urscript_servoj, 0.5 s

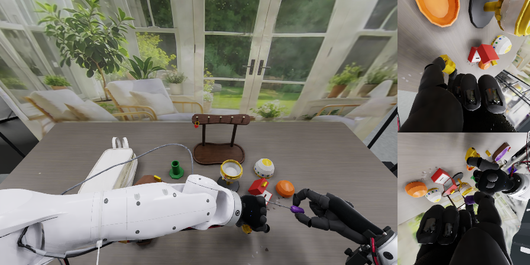R joints -125 -27 84 -101 -10 -28 -20, 361 -257 168, 12 93 -36, -99 12 -3, 14, tips -12 -138 204, -2 -152 194, -10 -118 108, 4 -115 107, 15 -113 96. L joints 36 -76 4 -78 79 -20 -1, 366 -154 61, 6 1 -100, 16 -99 0, 20, tips -11 141 197, -2 158 183, -8 128 111, 4 125 96, 20 119 86. Camera 167 -8 616, 73 1 -68, 2 -100 0
servoj([-2.1780, -0.4629, 1.4673, -1.7588, -0.1784, -0.4887, -0.3542]) # right
rq_move(219) # right
set_thumb([-0.012, -0.138, 0.204]) # right
set_index([-0.002, -0.152, 0.194]) # right
set_middle([-0.010, -0.118, 0.108]) # right
set_ring([0.004, -0.115, 0.107]) # right
set_little([0.015, -0.113, 0.096]) # right
servoj([0.6226, -1.3248, 0.0725, -1.3603, 1.3707, -0.3508, -0.0185]) # left
rq_move(199) # left
set_thumb([-0.011, 0.141, 0.197]) # left
set_index([-0.002, 0.158, 0.183]) # left
set_middle([-0.008, 0.128, 0.111]) # left
set_ring([0.004, 0.125, 0.096]) # left
set_little([0.020, 0.119, 0.086]) # left

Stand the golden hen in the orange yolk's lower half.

rq_move(255) # right
set_thumb([-0.012, -0.139, 0.203]) # right
set_index([-0.002, -0.153, 0.194]) # right
servoj([0.6314, -1.1779, -0.0130, -1.4668, 1.2808, -0.2680, -0.1644]) # left
rq_move(255) # left
